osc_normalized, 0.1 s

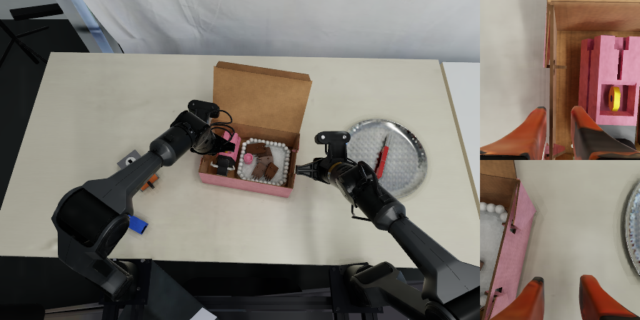R 282 -208 132, 48 4 -87, 3 -100 -3, 30. L 345 98 100, 25 -4 -97, -18 -98 0, 20. Camera -5 -2 885, 37 1 -93, 2 -100 0

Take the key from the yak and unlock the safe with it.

[0.009, 0.001, 0.001, 0.008, 0.001, -0.012, 0.40, -0.007, -0.131, -0.041, 0.010, 0.071, 0.001, 0.60]
